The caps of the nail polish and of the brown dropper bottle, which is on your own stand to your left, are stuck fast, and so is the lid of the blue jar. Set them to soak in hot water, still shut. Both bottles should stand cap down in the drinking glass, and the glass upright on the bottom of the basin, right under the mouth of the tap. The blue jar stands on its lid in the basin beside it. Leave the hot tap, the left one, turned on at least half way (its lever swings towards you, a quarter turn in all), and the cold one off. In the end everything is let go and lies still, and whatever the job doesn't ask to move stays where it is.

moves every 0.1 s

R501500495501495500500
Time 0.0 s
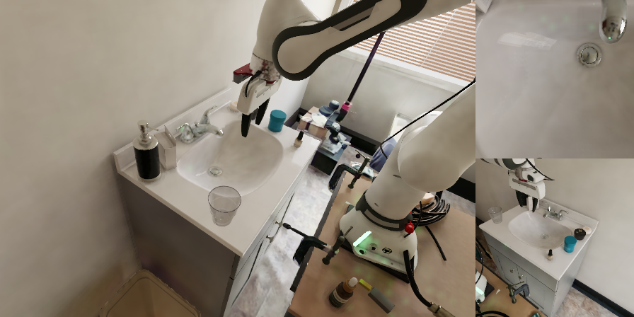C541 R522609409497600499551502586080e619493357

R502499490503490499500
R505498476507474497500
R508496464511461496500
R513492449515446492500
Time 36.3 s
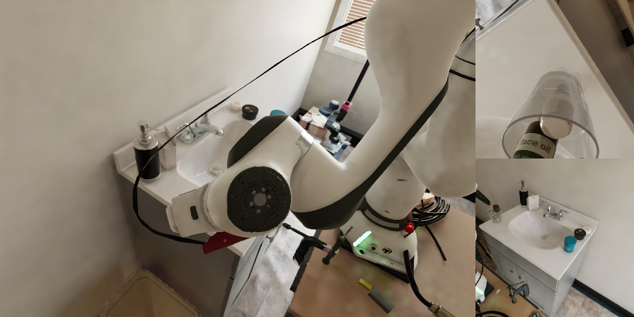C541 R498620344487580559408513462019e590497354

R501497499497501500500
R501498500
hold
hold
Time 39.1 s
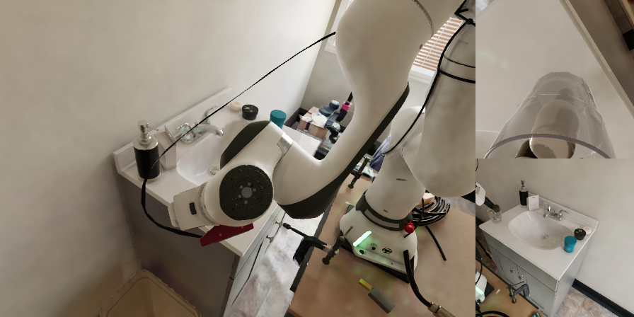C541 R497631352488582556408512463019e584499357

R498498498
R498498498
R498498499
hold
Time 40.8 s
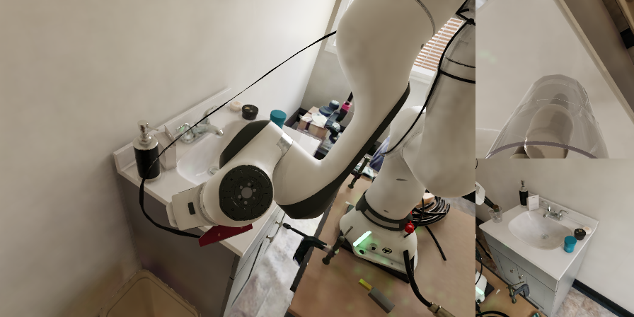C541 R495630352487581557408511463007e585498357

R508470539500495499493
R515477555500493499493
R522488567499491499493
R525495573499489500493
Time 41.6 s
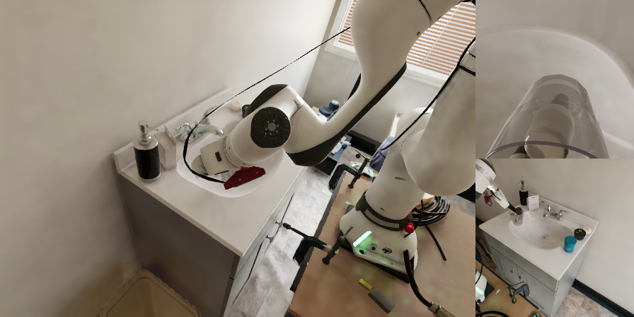C541 R502629387480581555414512451007e596495362

R514530547499489500493
R510540541499491500493
R507549536498492500493
R504555533497493500493
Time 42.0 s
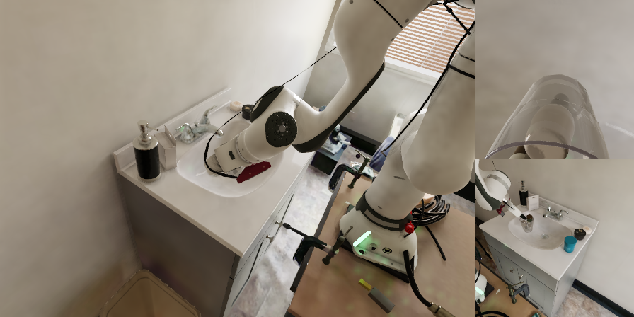C541 R506640402475580555419514443007e591497369

R497553531496494500493
R491550531496495500493
R483541530496496501493
R478533528496496501493
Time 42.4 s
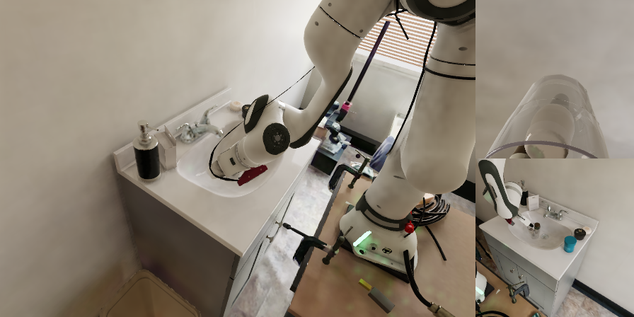C541 R506653412473580554422514439007e579503378

R473524526496497501493
R469517525496498501493
R467512524496499501493
R467509524496499501493
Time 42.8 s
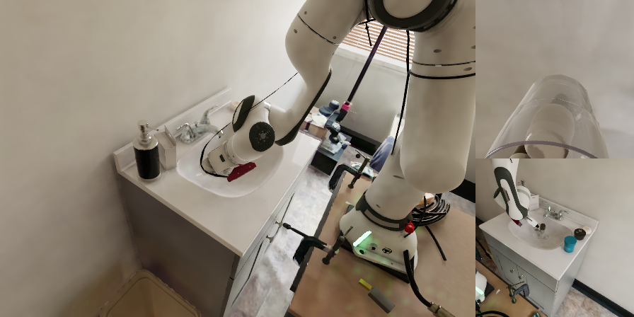C541 R498658420472580554422513439007e572510384

R470509522496498500493
R473510520496497499493
R479511515496498499493
R484512510496498499493
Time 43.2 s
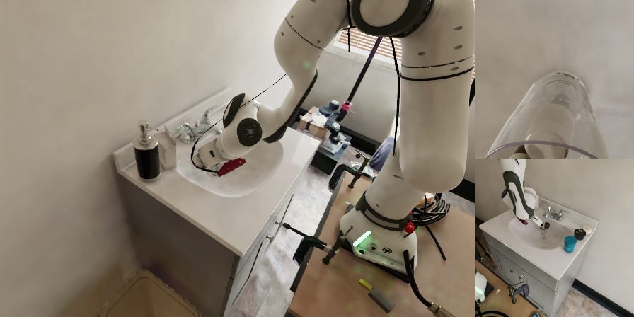C541 R491661426471580553422512439007e567514387

R489510505497498499493
R493507502497498499493
R495503500497498499493
R497499500497498499493
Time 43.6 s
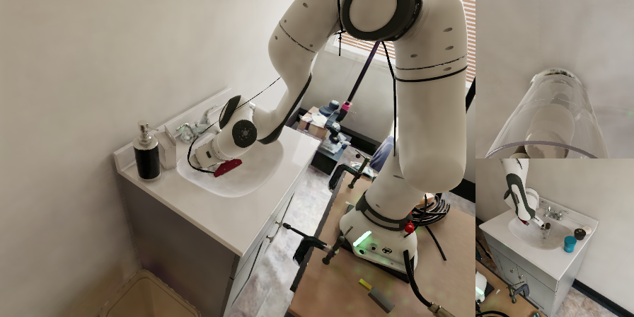C541 R489664427471580553422512439007e565517389

R499499499497498499493
R499499499497498499493
R499499499497498499493
R499499499497498499493
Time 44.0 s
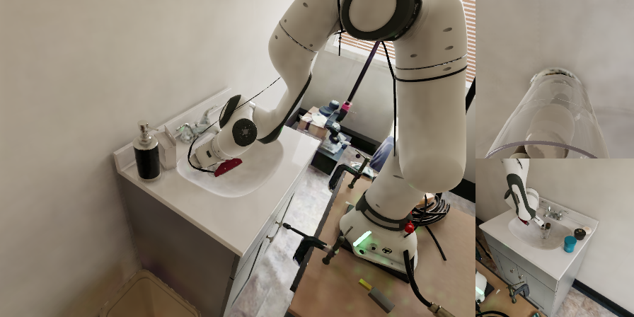C541 R489664427471580552422512438007e565517389

hold
hold
R499499498
R499499498
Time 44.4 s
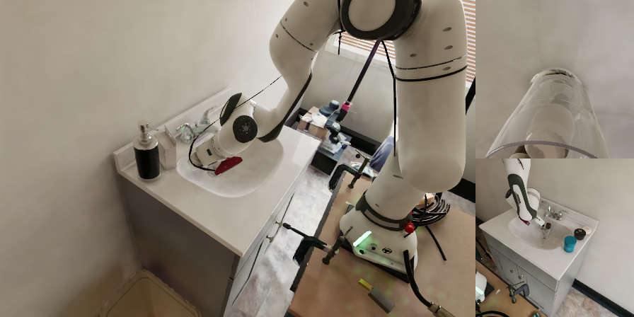C541 R489663428471582550423511437007e566517390

R499500498
hold
hold
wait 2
R501500500501500500514
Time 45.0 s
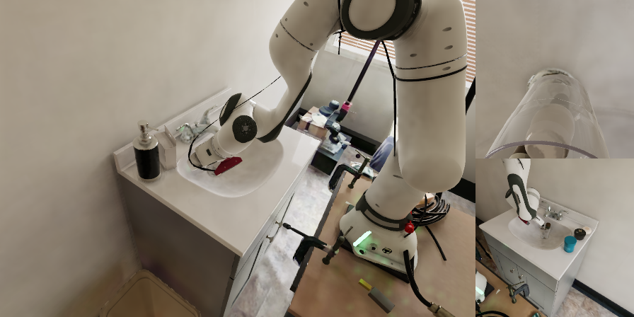C541 R489663427471582550423511437007e566517390

R501500500501500500512
R501500500501500500509
R502500501
R502500502
